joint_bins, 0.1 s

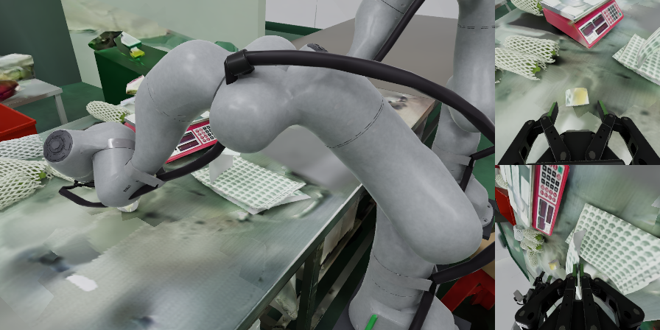R joints 17 9 7 -144 -7 187 98, 547 0 178, 52 25 -82, -76 -31 -58, 8. L joints 32 46 -20 -88 -39 136 105, 750 338 106, 35 -58 -74, -85 -52 0, 87. Camera -46 837 719, 49 -69 -53, -82 -58 0

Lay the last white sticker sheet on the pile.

133 131 126 120 133 137 126 1 128 128 128 128 128 128 128 255
